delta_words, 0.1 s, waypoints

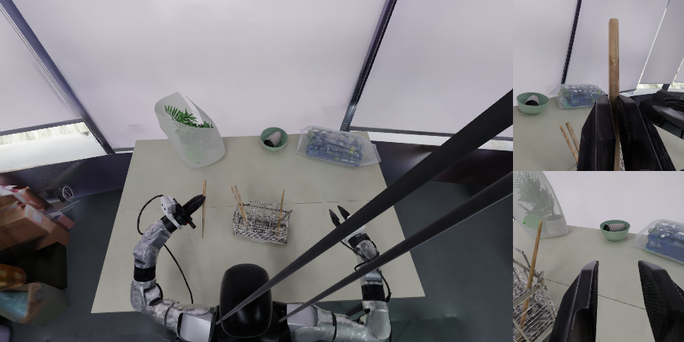R 264 865 426, -39 9 92, 92 2 39, 28. L -170 769 422, 75 -16 64, 59 -27 -76, 5. Camera 1108, 0 83 56, 100 0 0

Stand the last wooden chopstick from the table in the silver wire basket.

R up 1 tipaway 0 close 1 L right 80 up 20 away 30 tipaway 16 cw 13 tipright 8 close 5
